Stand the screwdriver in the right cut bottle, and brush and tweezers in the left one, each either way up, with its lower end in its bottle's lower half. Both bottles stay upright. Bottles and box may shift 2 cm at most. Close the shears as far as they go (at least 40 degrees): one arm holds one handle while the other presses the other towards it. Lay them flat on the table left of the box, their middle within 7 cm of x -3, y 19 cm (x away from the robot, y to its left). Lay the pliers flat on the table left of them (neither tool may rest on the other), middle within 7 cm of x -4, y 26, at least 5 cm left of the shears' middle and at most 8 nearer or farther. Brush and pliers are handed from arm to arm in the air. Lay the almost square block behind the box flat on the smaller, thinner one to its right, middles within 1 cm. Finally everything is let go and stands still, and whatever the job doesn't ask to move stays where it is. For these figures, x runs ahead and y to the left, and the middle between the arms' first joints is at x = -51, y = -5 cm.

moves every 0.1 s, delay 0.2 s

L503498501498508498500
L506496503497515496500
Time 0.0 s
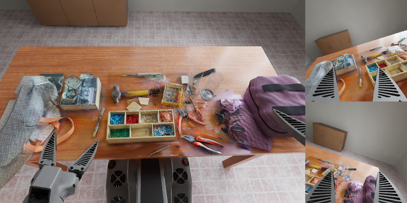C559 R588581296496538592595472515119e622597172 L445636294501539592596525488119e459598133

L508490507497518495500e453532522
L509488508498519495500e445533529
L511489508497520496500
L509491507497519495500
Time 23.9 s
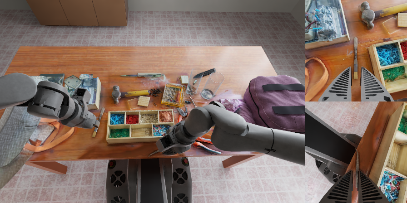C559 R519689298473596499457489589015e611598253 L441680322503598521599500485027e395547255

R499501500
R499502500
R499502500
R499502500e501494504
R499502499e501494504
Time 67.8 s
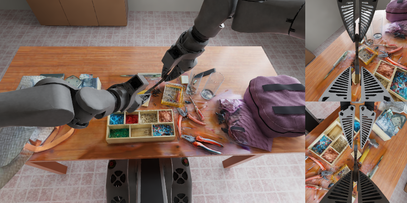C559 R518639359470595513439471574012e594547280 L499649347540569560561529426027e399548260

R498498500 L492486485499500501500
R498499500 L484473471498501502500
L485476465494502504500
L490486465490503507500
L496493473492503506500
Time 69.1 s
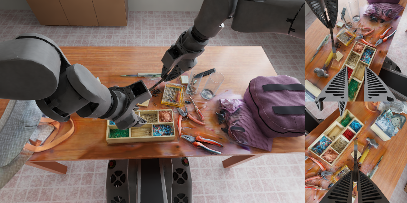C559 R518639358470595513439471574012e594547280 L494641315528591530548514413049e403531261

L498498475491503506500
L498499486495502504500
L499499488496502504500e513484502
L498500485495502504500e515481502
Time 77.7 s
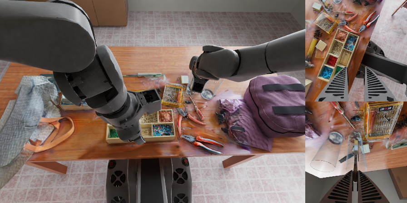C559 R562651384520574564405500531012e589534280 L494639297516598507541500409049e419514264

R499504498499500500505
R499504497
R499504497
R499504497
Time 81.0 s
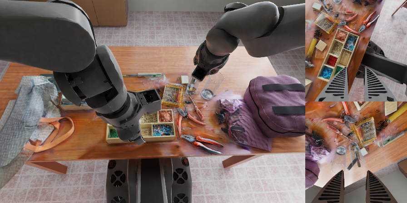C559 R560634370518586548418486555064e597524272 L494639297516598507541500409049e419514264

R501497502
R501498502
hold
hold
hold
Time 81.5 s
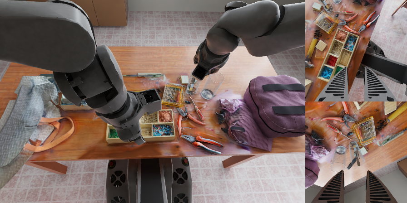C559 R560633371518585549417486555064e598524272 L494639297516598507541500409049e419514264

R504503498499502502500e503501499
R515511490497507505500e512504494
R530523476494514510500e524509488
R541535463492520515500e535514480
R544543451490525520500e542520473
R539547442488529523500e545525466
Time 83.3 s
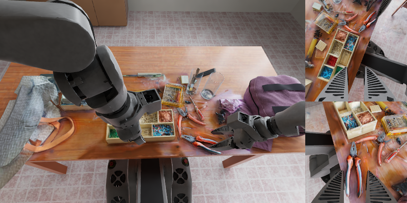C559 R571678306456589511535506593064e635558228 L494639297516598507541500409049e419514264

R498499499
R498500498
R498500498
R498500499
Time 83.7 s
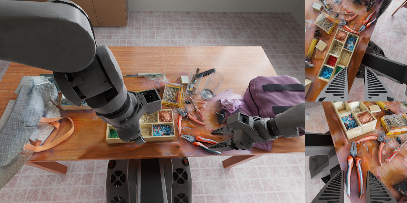C559 R571678305456589511536506593064e635559228 L494639297516598507541500409049e419514264

hold
hold
hold
hold
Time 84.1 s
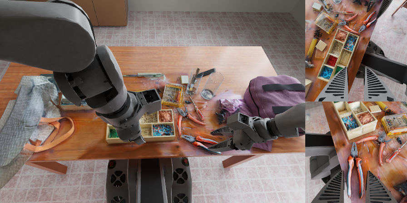C559 R570678305455589511536507593064e635559228 L494639297516598507541500409049e419514264

R499505499501499500500
R499509499502499499500
R499511499
R498510498502499499500
R498508499e500505497
R498507499502499499500
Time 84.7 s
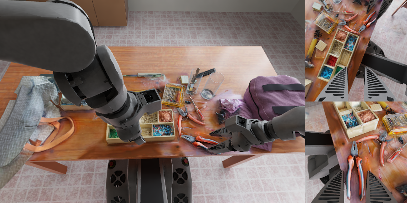C559 R570682305456589513535504594064e635559228 L494639297516598507541500409049e419514264

R499507499
R499506499501499499500
R499505501
R499504502502499500500
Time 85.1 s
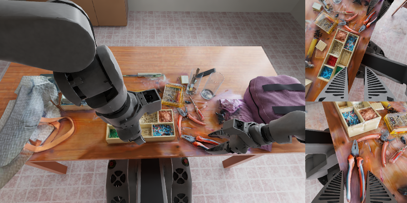C559 R569685304457589514534502594064e635560228 L494639297516598507541500409049e419514264

R500503501e500503497
R501503500
R501504501
R500504502
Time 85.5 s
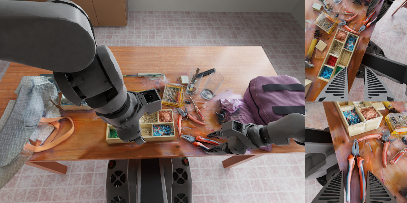C559 R569686304456589515533501594064e635561228 L494639297516598507541500409049e419514264

R500504502
R500502502
R500502502
R500503502
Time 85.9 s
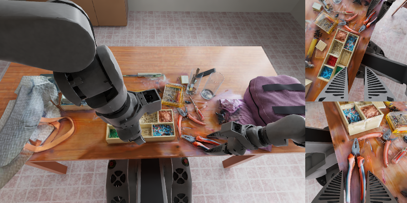C559 R569688304456589515533501594064e634561229 L494639297516598507541500409049e419514264

R500502502
R500501502
R500501502
R500500502501500499460
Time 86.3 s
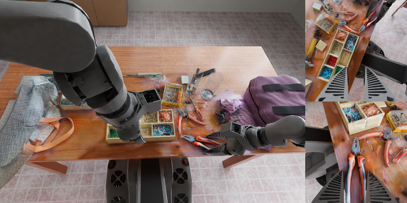C559 R569688304456589515533501594064e634561229 L494639297516598507541500409049e419514264

R500499502501500499460
R500497501500500500460
R501496502500500500460
R501497502500500500460
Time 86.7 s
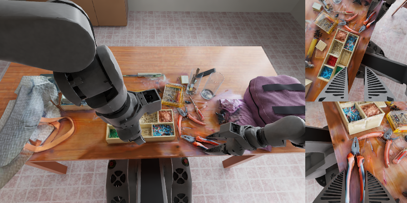C559 R568688304456589515533500594055e634561229 L494639297516598507541500409049e419514264

hold
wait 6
R500494500
R500488500
R500485501
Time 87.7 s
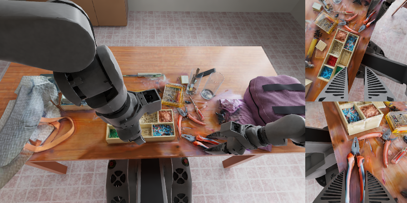C559 R569687305457589515533500594055e634561229 L494639297516598507541500409049e419514264

R500484503
R500484503
R499484503501499500490
R499484503
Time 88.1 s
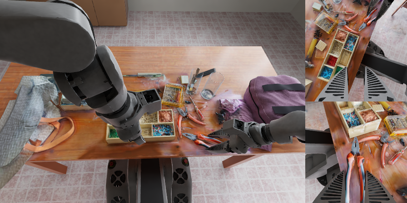C559 R569681305457589515533501594055e635561225 L494639297516598507541500409049e419514264

R499487502
R500488504500499500490
R500487506500498500490
R500485508500497500490
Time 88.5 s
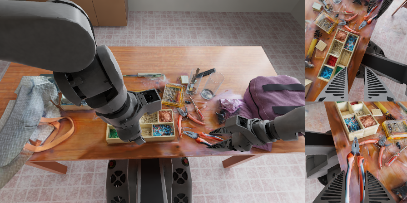C559 R569676305456589514532500595055e635562223 L494639297516598507541500409049e419514264

R499484509501497500490
R499484509501497500490e500499503
R499484509501497500490
R500488505500497500490
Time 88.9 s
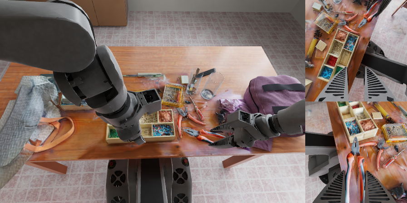C559 R569670308456589513528500596055e635560225 L494639297516598507541500409049e419514264

R501492503
R500494505
R499497504
R498497503
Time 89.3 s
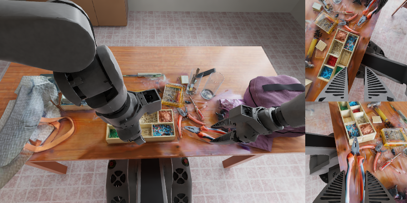C559 R569667309456589511525500597055e635559226 L494639297516598507541500409049e419514264

R498498502
R498499501
R498499501
hold
hold
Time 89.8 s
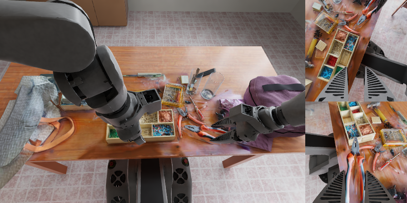C559 R569667310456589512525500597055e635559226 L494639297516598507541500409049e419514264

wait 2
R500497503500498499490e500497504
R498491509501494497490e499488517
R490486513500488495490e496479533
R472481517500481494490e489474550
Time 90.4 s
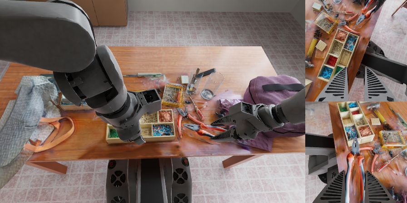C559 R568664312457589511522498598055e633556232 L494639297516598507541500409049e419514264

R448484512499475495490e479476562
R424490498497471497490e469484567
R407493486496471501490e462493565
R403498472495473503490e459502557
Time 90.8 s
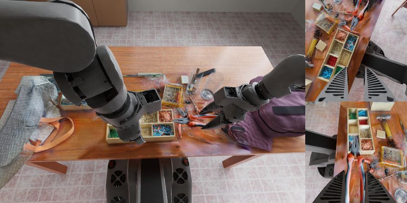C559 R548654319460591500490496599055e626549250 L494639297516598507541500409049e419514264

R418500468495477504490e463507544
R447502473496485503490e475507526
R479503486498494500490e489504511
R497502495
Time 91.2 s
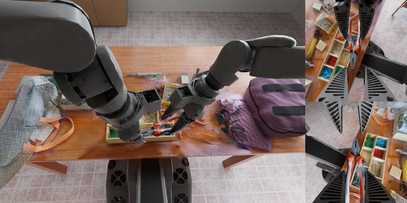C559 R515652308457589483460499592055e613549268 L494639297516598507541500409049e419514264

R502502498
R503502499
R503502500
R503502500
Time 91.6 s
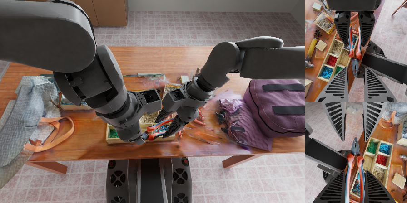C559 R514652307458589482459500591055e611549270 L494639297516598507541500409049e419514264

R502501500
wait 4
L502511501
L503520502
L503522503
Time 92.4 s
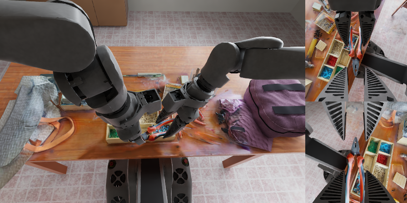C559 R514652307458589482460500591055e611549270 L494640297517598507540500409049e419515264

L502513502e508502505
L502511502e508500504
L503509504
L502510503
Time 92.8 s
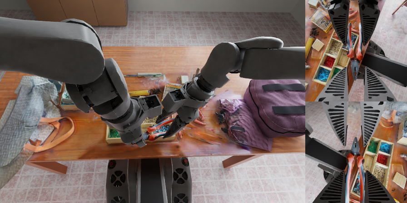C559 R514652307458589482460500591055e611549270 L495647298516598507541500409049e421517267

L501510502
L501508502
L500507502
L500506503
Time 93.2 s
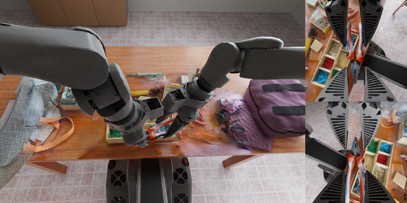C559 R514652307458589482460500591055e611549270 L496650298517598507540500408049e422518268

L500506503
L501506503
L500505503
L499503502500499501460
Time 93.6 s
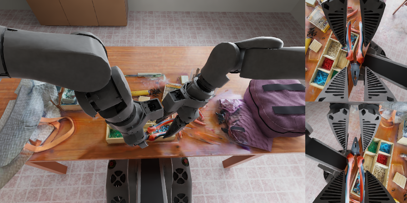C559 R514652307458589482460500591055e611549270 L496652298517598507540500408049e423519269

L499502502500499501460
L500501500500500500470
L500501500500500500475
L500501500500500500475
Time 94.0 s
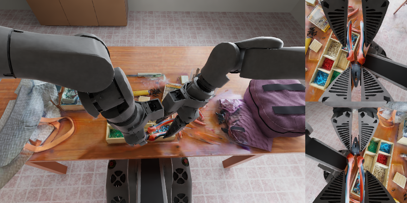C559 R514652307458589482460500591055e611549270 L496653299516598507541500409026e424520269

L499501500500500500475
L500501500
L500501500
hold
L499500500
R500500500500500501517
R500500500500500501517
R500500500500500500516
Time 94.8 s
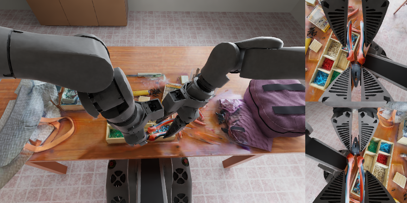C559 R514652307458589482460500591055e611549270 L496653299516598507541500409026e424520269

hold
hold
hold
hold
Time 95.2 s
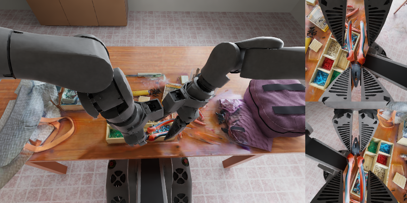C559 R514652307458589482459500591070e611549270 L496653299516598507541500409026e422521269

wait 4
L488506495
L475512490
L468516486
L479510490
L478507496499494499490
L469508500499489500490
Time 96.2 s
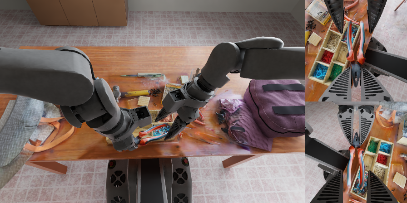C559 R514652307458589482459500591070e611549270 L486657295516598508540501408026e414523265

L467507502500488500490
L469504503500486499490
L468503505500484499490
L474502506500486499490
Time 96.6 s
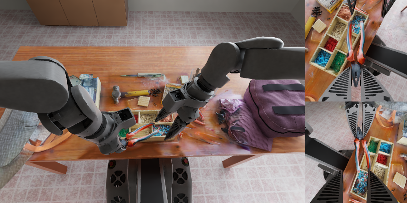C559 R514652307458589482459500591070e611549270 L473660294514599509554500416026e405526260

L474502506500486499490e477512482
L469503507500484499490e476514479
L470505503499487499490
L469505503499486500490
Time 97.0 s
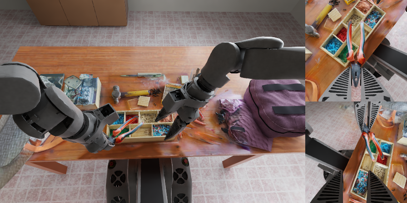C559 R514652307458589482460500591070e611549270 L462661297512598513569501428026e397529252

L465504506500484500490
L471502506500486500490
L471502506500486499490
L467504507500484499490
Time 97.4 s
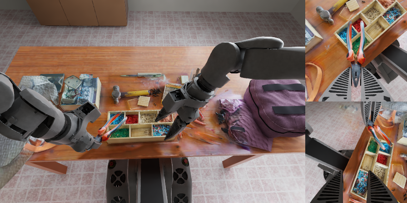C559 R514652307458589482460500591070e611549270 L450663298510598514581501442026e390533244

L471504506500486500490
L471503505500486500490
L468503506500484499490
L471503507500486499490
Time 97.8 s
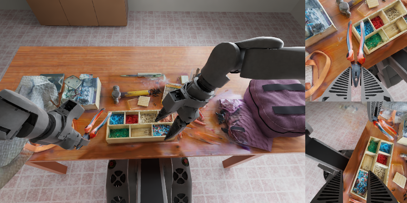C559 R514652307458589482460500591070e611549270 L438664299507598516591501458026e386536237

L472506506500486499490
L469509506500485500490
L470509505500485500490e497503493
L483515503499491499490
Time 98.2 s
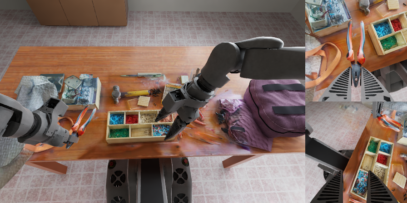C559 R514652307458589482460500591070e611549270 L425666302504598518597501476026e384539233

L493513508501496499490
L496516505
L497516499500498500490
L497513500
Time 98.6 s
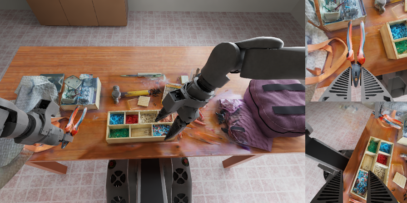C559 R514652307458589482460500591070e611549270 L421672302503598517599500483026e383540232

L497511500
L497509500
L498508500e504495508
L498507501500498500490e505493509
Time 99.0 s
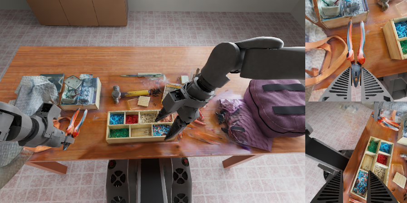C559 R514652307458589482460500591070e611549270 L420676302503598518599500484026e384540234

L497500509
L498501507
L498505501
L498504501
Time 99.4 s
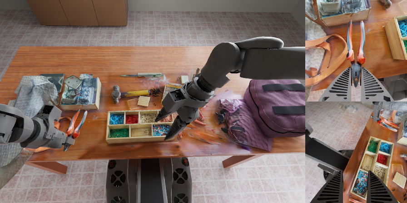C559 R514652307458589482460500591070e611549270 L420678302503598518599499486026e385539235

L498502501e503496505
L498501501e503496505
L499498505
L500499503
